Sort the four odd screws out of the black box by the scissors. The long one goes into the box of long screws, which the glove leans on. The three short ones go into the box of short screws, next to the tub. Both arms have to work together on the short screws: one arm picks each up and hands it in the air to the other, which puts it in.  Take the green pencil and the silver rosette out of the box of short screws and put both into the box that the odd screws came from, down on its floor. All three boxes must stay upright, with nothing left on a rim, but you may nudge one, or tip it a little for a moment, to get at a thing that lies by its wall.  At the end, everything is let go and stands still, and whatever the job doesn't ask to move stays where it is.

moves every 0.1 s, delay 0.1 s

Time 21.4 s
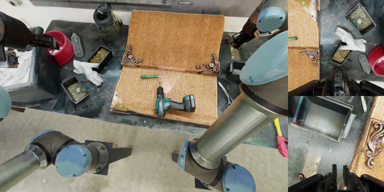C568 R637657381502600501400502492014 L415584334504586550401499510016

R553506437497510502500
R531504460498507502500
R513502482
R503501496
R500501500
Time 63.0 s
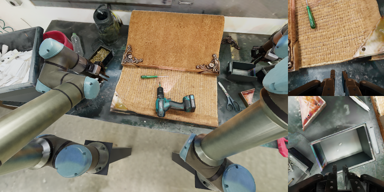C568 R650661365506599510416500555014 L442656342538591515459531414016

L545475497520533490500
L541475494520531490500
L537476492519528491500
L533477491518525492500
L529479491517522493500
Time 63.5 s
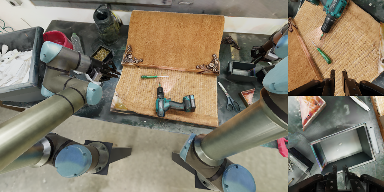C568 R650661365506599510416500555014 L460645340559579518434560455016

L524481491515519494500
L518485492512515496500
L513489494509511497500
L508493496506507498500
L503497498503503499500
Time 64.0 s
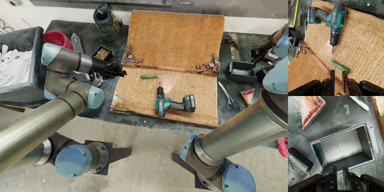C568 R650661365506599510416500555014 L468638337568571517431570482016

hold
hold
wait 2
R501517501
R502554503
R500587501500501500500
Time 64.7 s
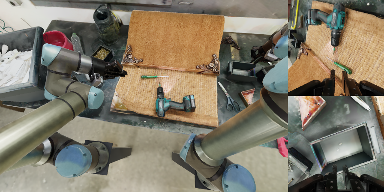C568 R650667365506599510416500555014 L468638337568571517431570483016

R498581498
R497544497
R499512499
hold
hold
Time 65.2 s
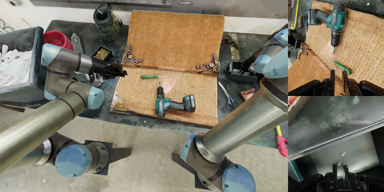C568 R650688365506599510417500555014 L468638337568571517431570483016

hold
R500501500
R500502500
R500503500
R500502500
R499502500
R499502500
R499503500
R500503500
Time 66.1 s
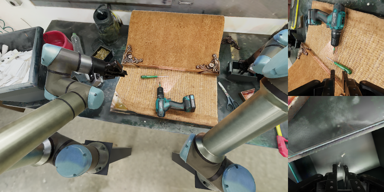C568 R649689365506599510417500555014 L468638337568571517431570483016

R500502500
hold
hold
R500501500
hold
hold
R500501500
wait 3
R500501500
R500502500
hold
R500500500
hold
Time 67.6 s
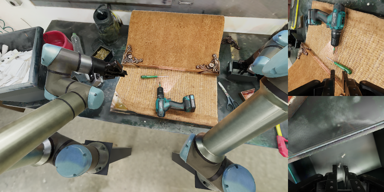C568 R650689365506599510417500555014 L468638337568571517431570483016

R500499500
hold
R500499500500500500486
R500500500500500500486
R500500500500500500488
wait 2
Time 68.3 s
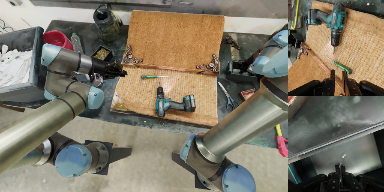C568 R650689365506599510417500555004 L468638337568571517431570483016

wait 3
R500496500
R500492500
R500475500
R501461501
R501447501
R500443501
R500447501
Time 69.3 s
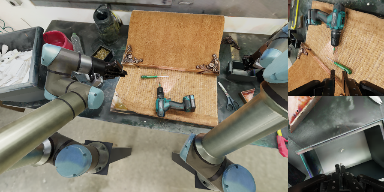C568 R649673365506599509417500555004 L468638337568571517431570483016

R500455501
R501475500
R501488500
hold
hold
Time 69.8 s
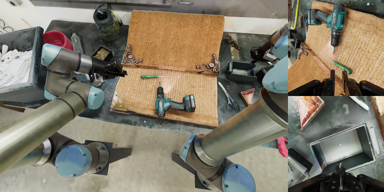C568 R649662365506599510417500555004 L468638337568571517431570483016

R497499502
R486499506502501502496
R469500512502503504496
R451500517503505507496
R435499521503506509496
R420498522503507512496
R406497522502508514496
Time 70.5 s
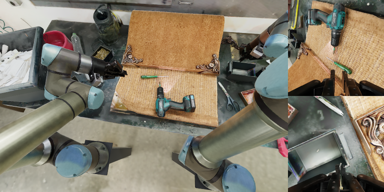C568 R627662373496599514422488561004 L468638337568571517431570483016

R395496518500510515496
R386495513499511517496
R379493506497511518496
R374491498495511519496
R372489490492511519496
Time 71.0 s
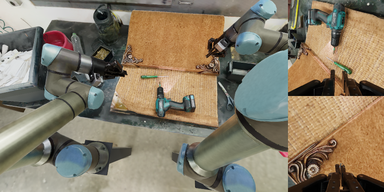C568 R575659378472595514438471573004 L468638337568571517431570483016

R372487481490512519496
R375486473487511519496
R379484465485511517496
R387483459484509516496
R396483454483509514497
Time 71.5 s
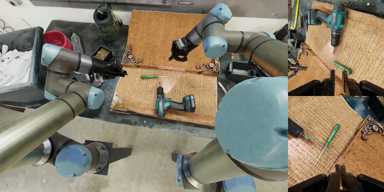C568 R519653366448585503461473588004 L468638337568571517431570483016

R406483452482508513497
R417484452482507510497
R428484453484505508497
R441486457486504507497
R453488464488503505497
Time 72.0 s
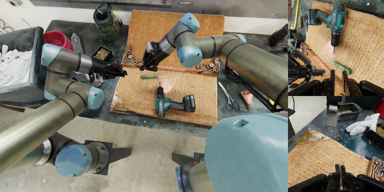C568 R482646345434574488474492596004 L468638337568571517431570483016

R466491473490503504497
R480495483494502502497
R492497493
R498499498
hold
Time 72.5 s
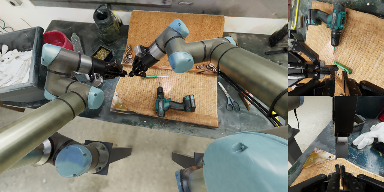C568 R473643338431571483477500597004 L468638337568571517431570483016

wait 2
L501500500
L502500500
L503500501
L503501501
L503501501
L503500501
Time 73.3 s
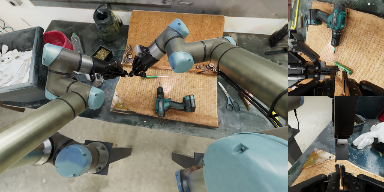C568 R473643338431571483477500597004 L469638337568571517431570483016

L503501501
L503501501
L503501502
L502500501
L502501501
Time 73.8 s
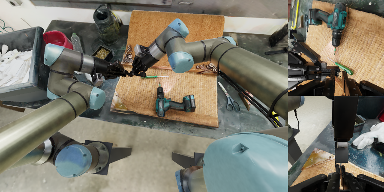C568 R473643338431571483477500597004 L470639337568571517431570483016

L502501501
L502501501
L502502501
L502502501
L501502500
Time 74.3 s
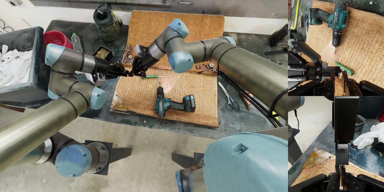C568 R473643338431571483477500597004 L471639337568571517431571483016

L501502500
L501502500
L501502501
L501502500
hold
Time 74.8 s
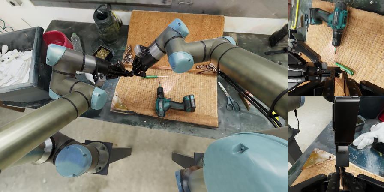C568 R473643338431571483477500597004 L472639337568571517431571483016

L501501500
L501502500
L501502500
L501502500
L501501500
L500500500
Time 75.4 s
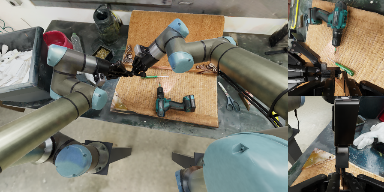C568 R473643338431571483477500597004 L472640337568571517431571483016

hold
hold
hold
hold
L499499500500500500484
L499499500500500500484
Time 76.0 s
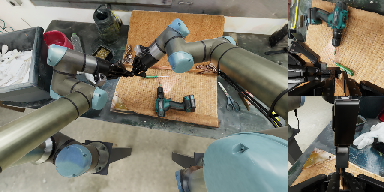C568 R473643338431571483477500597004 L472640337568571517431570483015

L500499500500500500485
hold
hold
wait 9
R500501500500500500514
R500501500500500500511
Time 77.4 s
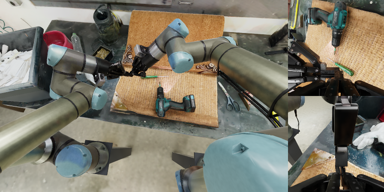C568 R473643338431570483477500597004 L472640337568571517431570483002

R500501500500500500510
hold
hold
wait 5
R504496501
R508492502
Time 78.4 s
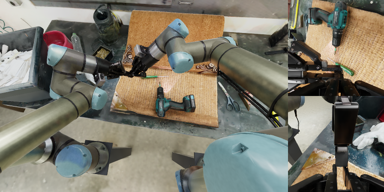C568 R473643337431570483476500597014 L472640337568571517431570483002

R515479504
R520470506
R515476505
R507489503
R501498501
